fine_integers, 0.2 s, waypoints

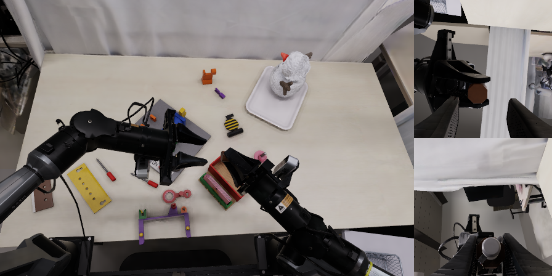R 191 -112 332, 72 69 0, -8 8 -99, 21. L 198 -43 341, -3 -94 -34, 100 -1 -6, 41. Camera -3 0 859, 41 -11 -91, -2 -99 11
19064,-11189,33153,-14323,7122,-5420,2112,19770,-4267,34121,14492,14938,-10896,4107

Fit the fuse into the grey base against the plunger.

19056,-11174,33151,-14325,7118,-5417,0,19382,-4315,34459,14425,14873,-11156,4150
